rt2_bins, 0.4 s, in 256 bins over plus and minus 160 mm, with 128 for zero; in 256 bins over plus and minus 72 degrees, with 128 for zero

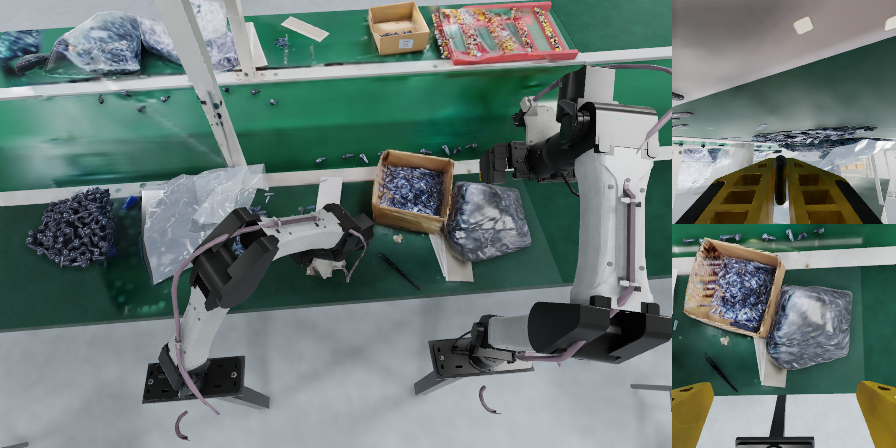R 274 -356 309, 43 2 -90, -2 -100 -3, 94. L 294 90 44, 45 58 -68, -79 61 0, 6. Camera -122 -8 871, 49 -1 -87, -7 -100 -3

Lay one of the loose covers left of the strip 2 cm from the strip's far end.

0 128 128 128 128 128 128 0 128 127 128 128 128 128 255
